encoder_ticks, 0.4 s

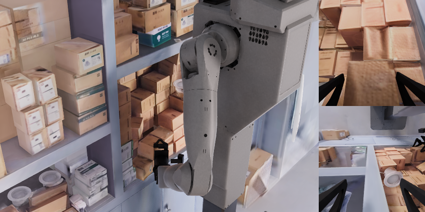R joints 52 -82 -50 153 3 33 91, 238 -273 501, 0 4 -100, 3 100 4, 90. L joints -29 29 -26 -91 -87 -11 -38, 304 80 113, 71 -71 0, 1 0 -100, 89. Camera -806 1328 1284, 58 -65 -49, -75 -67 0
2636,1117,1484,3783,2082,2423,3083,90,1722,2376,1753,1007,1063,1922,1616,89

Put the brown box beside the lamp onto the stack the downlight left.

2636,1117,1484,3783,2082,2423,3083,89,1724,2377,1753,1009,1062,1916,1616,68
